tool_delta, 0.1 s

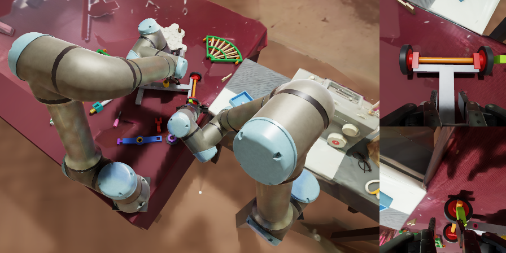R 14 879 573, 18 69 70, -98 15 11, 32. L -67 888 728, 33 94 -5, -11 -2 -99, 34. Camera 975, -1 88 47, 100 1 0

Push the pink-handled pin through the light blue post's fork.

R497500497500500500499 L500500500500500500501
